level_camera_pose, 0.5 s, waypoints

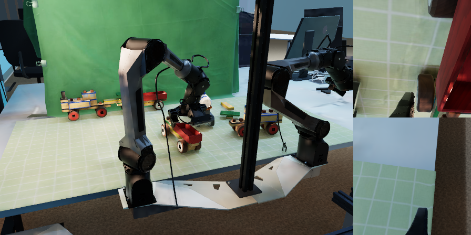R 632 294 987, 68 66 33, 47 -4 -88, 72. L 26 407 995, -20 87 45, -90 2 -43, 79. Camera 499, 0 36 93, 100 0 0
R658573497568566533547496412072 L506602499480587545410502457079

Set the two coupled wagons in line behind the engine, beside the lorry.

L504608501479587545409500458078
